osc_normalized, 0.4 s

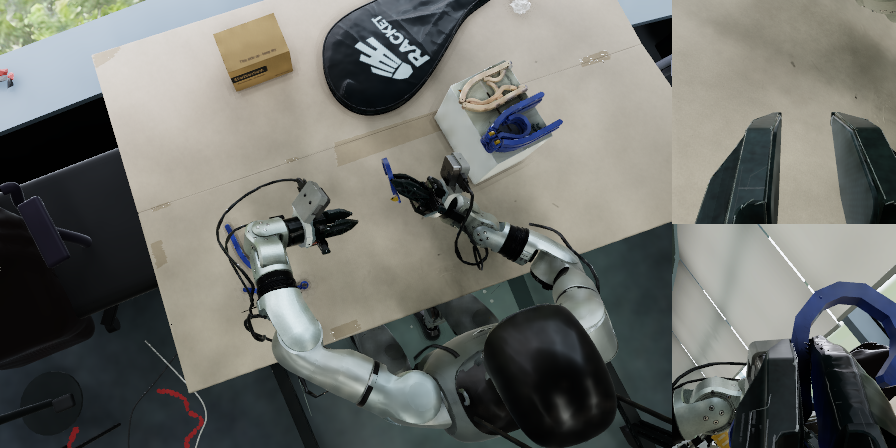R 333 19 189, 50 68 54, 80 -10 -60, 6. L 312 109 117, -5 -91 -41, -86 -17 49, 19. Camera 172 190 942, 17 -7 -98, -36 -93 0

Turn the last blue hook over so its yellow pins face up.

[0.000, 0.000, 0.000, 0.000, 0.000, 0.000, 1.00, 0.114, -0.126, 0.096, -0.411, 0.116, 0.148, 0.55]
